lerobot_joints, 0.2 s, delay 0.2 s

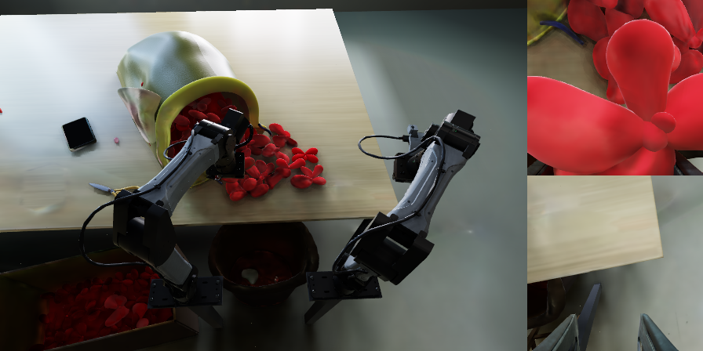R joints -40 77 86 -82 -10 -29, 219 -377 252, 33 -5 -94, -17 -98 0, 38. L joints -28 89 81 -69 -7 -25, 293 98 182, 25 0 -97, -3 -100 -1, 54. Camera -189 17 898, 55 -3 -83, -4 -100 0
{"right_j1.pos": -40.0, "right_j2.pos": 76.5, "right_j3.pos": 85.6, "right_j4.pos": -82.1, "right_j5.pos": -9.8, "right_j6.pos": -28.7, "right_grip.pos": 38, "left_j1.pos": -28.1, "left_j2.pos": 88.9, "left_j3.pos": 81.2, "left_j4.pos": -69.1, "left_j5.pos": -6.9, "left_j6.pos": -25.1, "left_grip.pos": 55}

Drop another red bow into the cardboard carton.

{"right_j1.pos": -40.0, "right_j2.pos": 76.5, "right_j3.pos": 85.6, "right_j4.pos": -82.1, "right_j5.pos": -9.8, "right_j6.pos": -28.7, "right_grip.pos": 39, "left_j1.pos": -15.6, "left_j2.pos": 82.3, "left_j3.pos": 73.8, "left_j4.pos": -69.0, "left_j5.pos": -2.9, "left_j6.pos": -11.5, "left_grip.pos": 52}
